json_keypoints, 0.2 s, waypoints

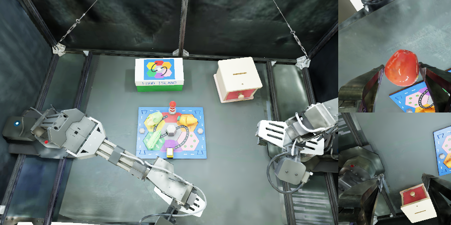R -80 -267 281, 0 0 -100, 27 96 0, 59. L -215 -17 100, 1 3 -100, 43 90 4, 53. Camera -271 19 890, 41 1 -91, 5 -100 1
{"right": {"points": [-80.3, -266.9, 401.0, -91.1, -305.0, 281.0, -69.8, -228.5, 281.0]}, "left": {"points": [-216.5, -21.5, 220.1, -199.7, 15.7, 101.5, -230.8, -50.5, 98.9]}}

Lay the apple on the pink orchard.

{"right": {"points": [-80.3, -266.7, 401.0, -91.1, -305.1, 281.0, -69.8, -228.0, 281.0]}, "left": {"points": [-177.2, -26.6, 276.1, -165.1, 6.3, 156.1, -189.6, -59.4, 156.1]}}
